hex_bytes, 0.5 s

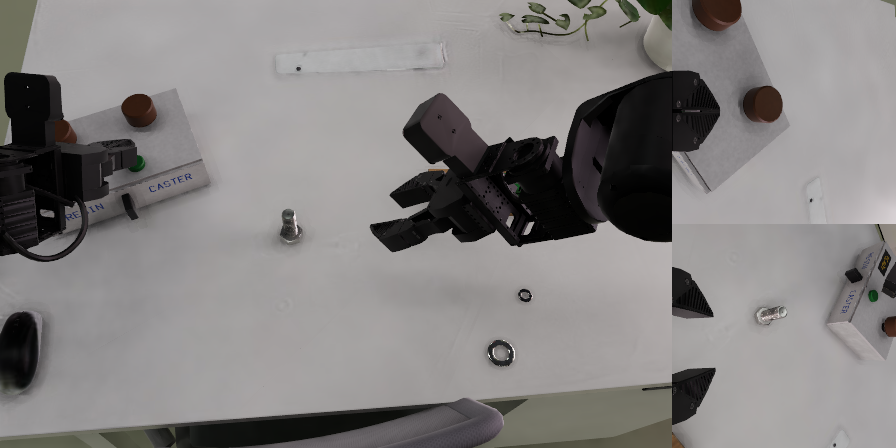R 71 646 355, -50 81 29, 51 0 86, 49. L -294 658 465, 9 71 70, 99 0 -13, 0. Camera 767, 0 88 47, 100 0 0

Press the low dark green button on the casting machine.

8008008008008008008937A381589D802807800FFF
